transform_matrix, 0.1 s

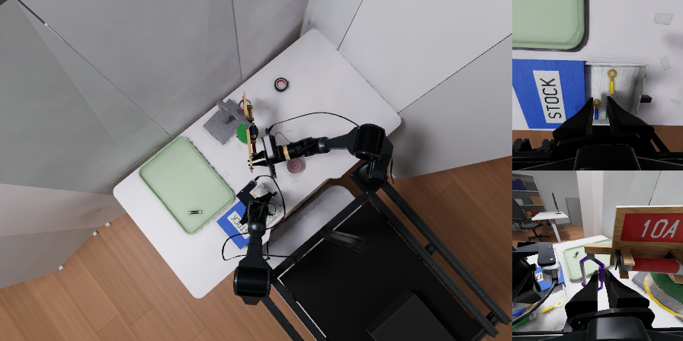R 332 37 160, 44 86 -26, 89 -46 0, 10. L 194 134 64, 7 0 -100, 7 -100 1, 22. Camera 179 144 1284, 10 -9 -99, -65 -76 0
right matrix: 0.115 0.890 0.442 0.332 0.231 -0.456 0.859 0.037 0.966 0.003 -0.258 0.160; gripper: 0.010
left matrix: 0.995 0.071 0.075 0.194 0.071 -0.997 -0.004 0.134 0.074 0.009 -0.997 0.064; gripper: 0.022

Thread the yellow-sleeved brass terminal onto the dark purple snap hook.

right gripper: 0.000
left matrix: 0.995 0.071 0.074 0.194 0.071 -0.997 -0.003 0.134 0.074 0.009 -0.997 0.064
